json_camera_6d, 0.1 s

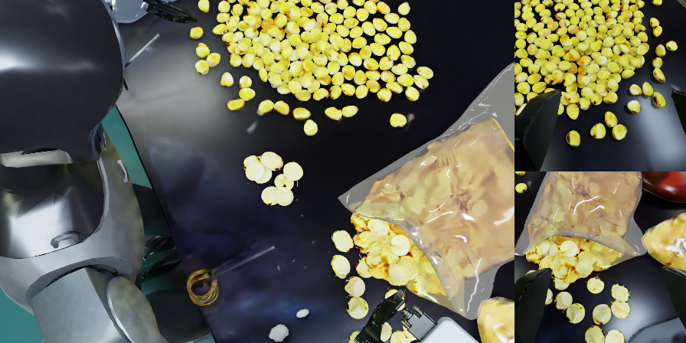R 195 176 491, 56 -36 75, 72 66 -22, 82. L -101 -269 656, 82 18 55, 3 93 -35, 82. Camera 704, 0 -32 -95
{"right": {"position": [0.195, 0.176, 0.491], "rotation": [0.415, -0.661, -0.625, 0.718, 0.659, -0.221], "gripper": 0.082}, "left": {"position": [-0.101, -0.269, 0.656], "rotation": [0.577, -0.307, -0.757, 0.034, 0.935, -0.354], "gripper": 0.082}}

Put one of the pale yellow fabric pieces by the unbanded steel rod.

{"right": {"position": [0.195, 0.176, 0.491], "rotation": [0.415, -0.661, -0.625, 0.718, 0.659, -0.221], "gripper": 0.082}, "left": {"position": [-0.097, -0.261, 0.656], "rotation": [0.590, -0.246, -0.769, -0.027, 0.946, -0.323], "gripper": 0.041}}
